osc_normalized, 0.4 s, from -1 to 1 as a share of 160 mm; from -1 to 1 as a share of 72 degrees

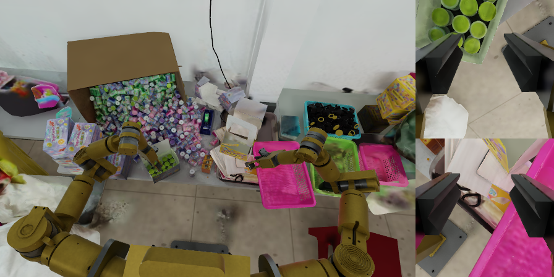R 460 -226 238, 31 31 -90, 61 -79 -6, 47. L 417 246 172, 3 -4 -100, -55 -84 2, 39. Camera -6 -38 1243, 49 3 -87, 9 -100 2

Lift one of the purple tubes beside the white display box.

[0.073, 0.467, 0.090, 0.073, -0.134, 0.151, -0.04, 0.427, -0.595, -0.105, -0.034, -0.157, -0.233, 0.13]
